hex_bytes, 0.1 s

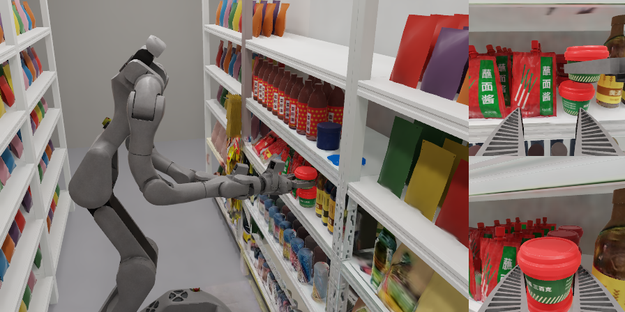R 296 740 1737, 81 16 57, 57 2 -82, 83. L 187 805 1802, 97 16 18, 18 1 -98, 93. Base. Camera 864, 0 34 94, 100 0 0

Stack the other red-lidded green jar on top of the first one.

7F080082280080080080A80080080080080080037C800800800
